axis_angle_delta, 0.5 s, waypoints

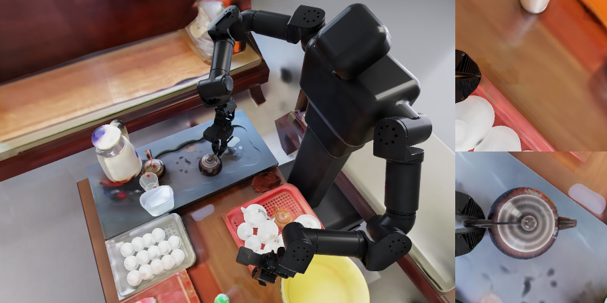R 378 -195 122, 21 15 -97, 59 -81 0, 10. L 445 312 45, 20 -16 -97, -66 -75 -1, 0. Camera 636 484 1223, -22 -50 -83, -91 41 0

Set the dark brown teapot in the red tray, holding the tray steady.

right position: -4.5 6.2 0.4; rotation: -0.01 0.00 1.00 43.5; gripper: 0.0
left position: -0.3 -0.2 -0.4; rotation: 0.03 1.00 -0.01 0.5
